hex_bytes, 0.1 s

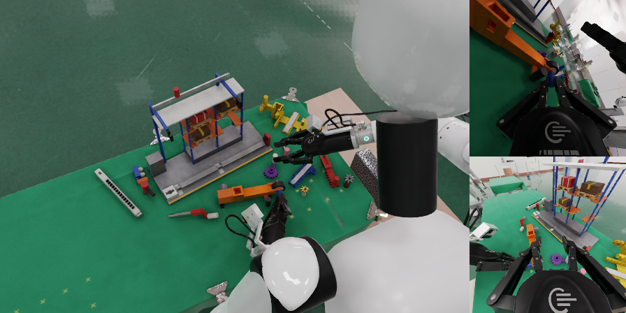R 127 1038 742, -90 43 8, 9 2 100, 52. L 143 1153 641, 23 31 92, 63 -77 10, 16. Camera 1196, 0 82 57, 100 0 0

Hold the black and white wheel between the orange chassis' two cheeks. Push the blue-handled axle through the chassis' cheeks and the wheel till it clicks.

7EE8178178287F77B6785800800800800800800FFF
